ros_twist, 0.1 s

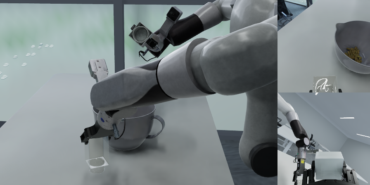R 359 -168 359, 19 93 32, 75 -35 56, 57. L 467 93 118, 33 -65 -69, -89 -46 0, 57. Camera 288 1036 568, 7 -95 -32, -100 -7 0

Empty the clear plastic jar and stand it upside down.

right_twist: {linear: {x: 0.000, y: 0.000, z: 0.000}, angular: {x: 0.00, y: 0.00, z: 0.00}}
right_gripper: {position: 0.017}
left_twist: {linear: {x: -0.005, y: 0.002, z: -0.031}, angular: {x: 0.00, y: 0.00, z: 0.00}}
left_gripper: {position: 0.017}
